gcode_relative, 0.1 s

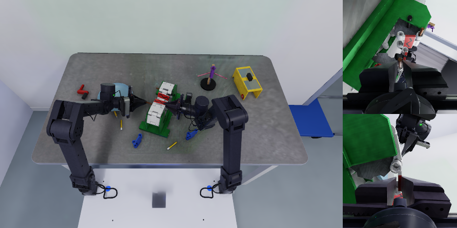R 382 -29 124, 28 96 1, 22 -8 97, 6. L 391 79 126, 20 -93 -29, 47 -17 87, 7. Camera -166 -34 928, 52 -2 -85, -1 -100 2

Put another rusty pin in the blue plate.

T1 G91 G1 X1.4 Y-0.7 Z-0.3 A-0.1 B0.0 C-0.5 S0.0
T2 G91 G1 X1.1 Y2.0 Z-0.1 A0.0 B0.0 C0.0 S0.0
